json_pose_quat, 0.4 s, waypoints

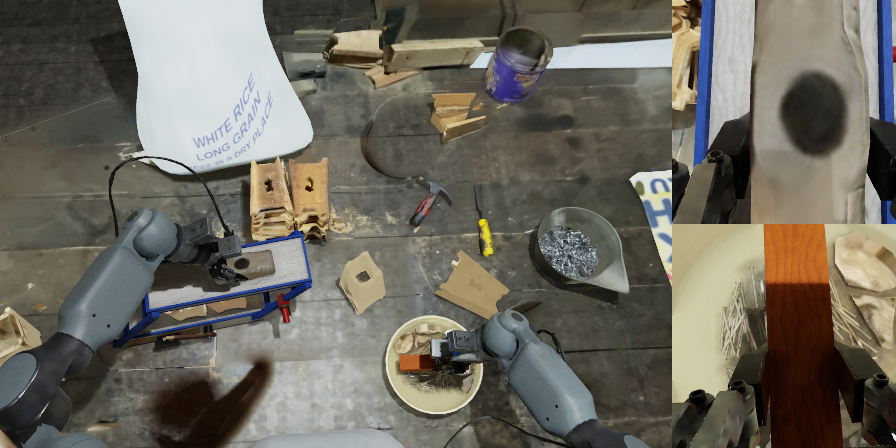R 343 -280 68, 2 36 -93, 100 -4 0, 36. L 550 181 256, 7 -48 -87, -99 -16 2, 52. Camera 68 -4 1494, 43 -3 -90, -5 -100 1
{"right": {"position": [0.343, -0.280, 0.068], "rotation": [0.125, -0.710, -0.680, -0.132], "gripper": 0.036}, "left": {"position": [0.550, 0.181, 0.256], "rotation": [0.168, 0.740, -0.624, 0.186], "gripper": 0.052}}

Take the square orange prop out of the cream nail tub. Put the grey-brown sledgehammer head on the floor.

{"right": {"position": [0.343, -0.274, 0.119], "rotation": [0.125, -0.709, -0.681, -0.134], "gripper": 0.019}, "left": {"position": [0.522, 0.192, 0.291], "rotation": [0.170, 0.724, -0.639, 0.194], "gripper": 0.032}}
